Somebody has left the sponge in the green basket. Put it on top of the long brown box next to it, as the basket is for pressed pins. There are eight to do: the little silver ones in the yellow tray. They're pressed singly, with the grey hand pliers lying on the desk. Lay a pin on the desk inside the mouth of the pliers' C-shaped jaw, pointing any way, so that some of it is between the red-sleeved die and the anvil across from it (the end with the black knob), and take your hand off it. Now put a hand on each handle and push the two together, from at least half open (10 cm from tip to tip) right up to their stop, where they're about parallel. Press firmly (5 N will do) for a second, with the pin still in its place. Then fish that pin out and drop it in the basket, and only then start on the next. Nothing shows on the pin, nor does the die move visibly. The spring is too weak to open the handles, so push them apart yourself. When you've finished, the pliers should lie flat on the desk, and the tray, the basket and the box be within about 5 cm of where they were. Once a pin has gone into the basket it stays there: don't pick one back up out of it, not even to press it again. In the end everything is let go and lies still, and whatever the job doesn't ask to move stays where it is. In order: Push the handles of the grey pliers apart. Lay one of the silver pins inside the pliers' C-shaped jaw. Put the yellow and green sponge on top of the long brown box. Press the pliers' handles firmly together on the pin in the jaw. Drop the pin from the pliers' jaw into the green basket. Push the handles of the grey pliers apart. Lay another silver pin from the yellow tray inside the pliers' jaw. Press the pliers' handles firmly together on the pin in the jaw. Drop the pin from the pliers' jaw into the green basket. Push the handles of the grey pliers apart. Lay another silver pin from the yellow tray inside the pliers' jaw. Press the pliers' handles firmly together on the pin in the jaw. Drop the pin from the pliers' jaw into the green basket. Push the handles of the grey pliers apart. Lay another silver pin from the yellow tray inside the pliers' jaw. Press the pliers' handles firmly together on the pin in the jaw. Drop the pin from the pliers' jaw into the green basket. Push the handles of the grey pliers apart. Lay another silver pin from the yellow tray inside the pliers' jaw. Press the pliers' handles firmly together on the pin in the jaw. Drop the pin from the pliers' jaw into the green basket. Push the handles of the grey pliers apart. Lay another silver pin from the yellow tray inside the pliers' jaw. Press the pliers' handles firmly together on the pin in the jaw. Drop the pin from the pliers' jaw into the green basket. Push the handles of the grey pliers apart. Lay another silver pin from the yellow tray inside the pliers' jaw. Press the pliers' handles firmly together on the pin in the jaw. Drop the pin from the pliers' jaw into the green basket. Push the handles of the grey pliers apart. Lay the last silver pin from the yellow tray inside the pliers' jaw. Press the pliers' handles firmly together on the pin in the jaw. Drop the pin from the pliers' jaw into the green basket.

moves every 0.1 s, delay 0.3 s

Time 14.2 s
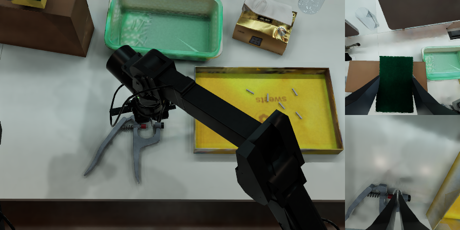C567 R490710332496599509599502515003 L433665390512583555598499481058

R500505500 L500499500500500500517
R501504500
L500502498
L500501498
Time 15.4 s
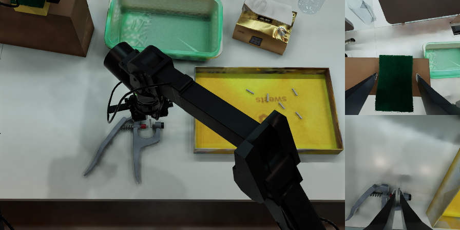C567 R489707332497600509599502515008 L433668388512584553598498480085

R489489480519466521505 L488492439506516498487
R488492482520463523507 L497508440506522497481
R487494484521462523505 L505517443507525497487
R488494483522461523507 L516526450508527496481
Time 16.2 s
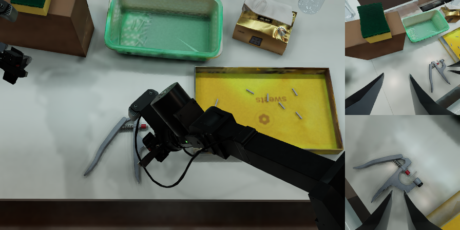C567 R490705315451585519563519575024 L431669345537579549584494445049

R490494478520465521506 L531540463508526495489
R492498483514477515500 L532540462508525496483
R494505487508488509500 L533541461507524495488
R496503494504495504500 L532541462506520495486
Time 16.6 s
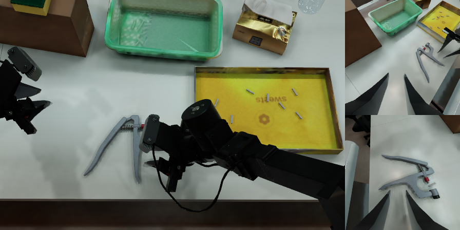C567 R489706306425565507519511598033 L441684329557573539561494421028

R496499497502497503500 L531541463506517496492
R497496499502498503500 L521532475504511497492
R497496499501498502500 L512523488503506497500
R497497499 L506511497502502498500
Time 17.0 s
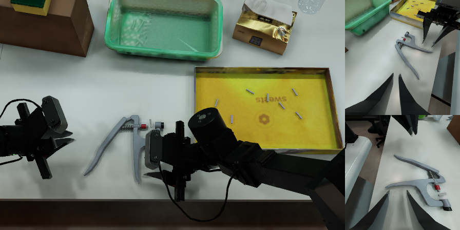C567 R488708302419558501504504600035 L452701313569568526538497407006

R498497498 L504505498
R498498499 L502501499
R499498499 L501501498
R499499500 L501501497
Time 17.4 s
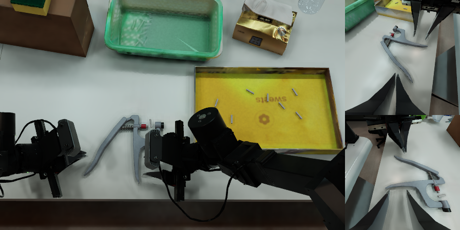C567 R487707302418558501504504600035 L456708309571566523531500405000

L502501497
L502501497
L501501498
hold
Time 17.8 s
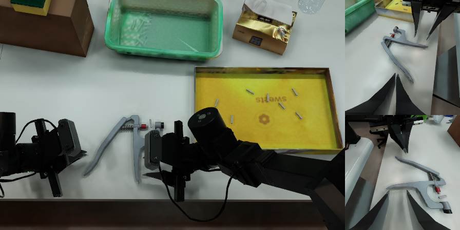C567 R487707302418557500503504600035 L456708309572566524530501405000

hold
hold
R499505501 L501506500
R499511501 L502512500
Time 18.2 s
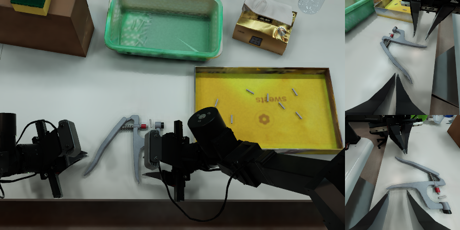C567 R487707302418557500502503600035 L457709309572565523530500405000

R497513501 L507513499
R496512500 L512510498502501499500
R497507500 L517505495502506498500
R499503501 L519502492502510497500
L523499490502512495500
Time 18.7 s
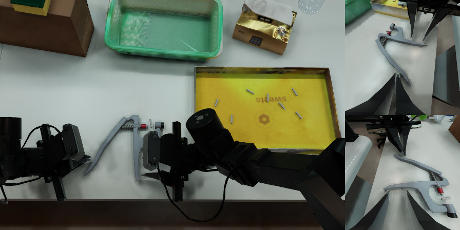C567 R486710303418557500502503600035 L459712307573565521529498404000

L525497491503513495500
L521497494502511495500
L517497496502510496500
R498499498501499501500 L513495497502507496500
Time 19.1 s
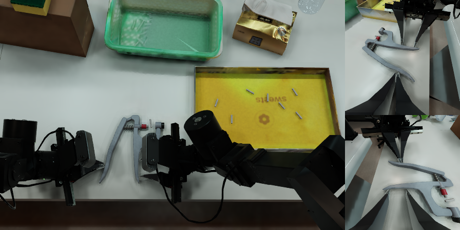C567 R485711302418557499502503600035 L466714304578561513518498402000

R495497496501497502500 L510494496502505495500
R493496495501496503500 L509493496501504495500
R491495493500496504500 L511492495501505494500
R491494493501496504500 L510492495501505494500
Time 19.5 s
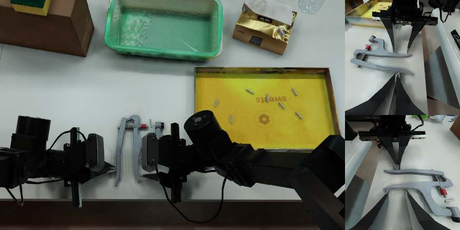C567 R485711303418557500502503600035 L471713302581559506509498400000

R491494494501496504500 L510492496501505494500
R491493494501496504500 L510491495501505494500
R492493494501496504500 L510491495501505494500
R491493494501496504500 L510491495501505494500
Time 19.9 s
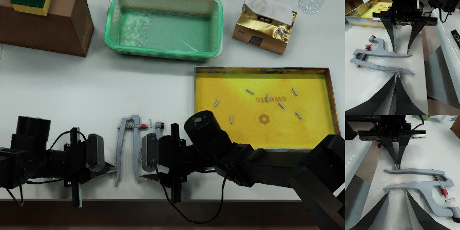C567 R485712302418557500502503600035 L471713302581558506509498400000

R491493494501496504500 L510491495501505494500
R491493494501496504500 L510491495501504494500
R491493494501496504500 L510491495501504494500
R491493494501496504500 L510491495501505494500
R491493494501496504500 L510491495501505494500
R491493494501496504500 L510491495501505494500
R491493494501496504500 L510491495500505494500
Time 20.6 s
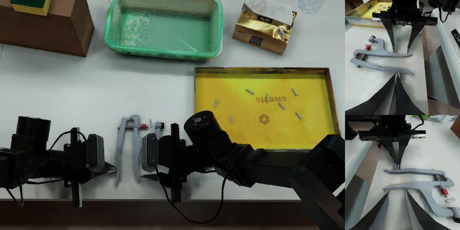C567 R485712302418557500502503600035 L471714302581558506509499400000

R492493494501496504500 L510491495500505494500
R491493494501496504500 L510491495501504494500
R491493494501496504500 L510491495501504494500
R491493494501496504500 L510491495501504494500
R491493494501496504500 L510491495501505494500
